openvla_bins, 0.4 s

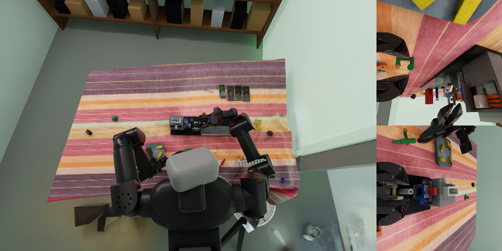R 61 -20 1224, -84 15 52, 2 -95 30, 29. L -53 186 1244, 76 -37 53, 40 -38 -83, 34. Camera 1286, -2 -30 -96

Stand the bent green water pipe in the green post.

128 128 128 128 128 128 78 139 123 135 128 128 128 97
